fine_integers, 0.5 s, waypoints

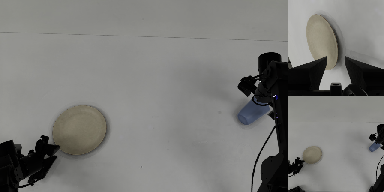R 416 -382 89, 16 -21 -96, 77 63 -1, 88. L 238 294 44, 60 -38 -71, -61 36 -71, 40. Camera -34 6 883, 51 1 -86, 3 -100 1
41570,-38246,8931,12368,26171,-1785,8780,23798,29364,4400,-12755,22751,-9558,3963

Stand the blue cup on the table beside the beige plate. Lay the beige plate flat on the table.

41955,-38706,3712,13238,27922,-542,8780,26145,28211,1937,-12742,22749,-9559,3970
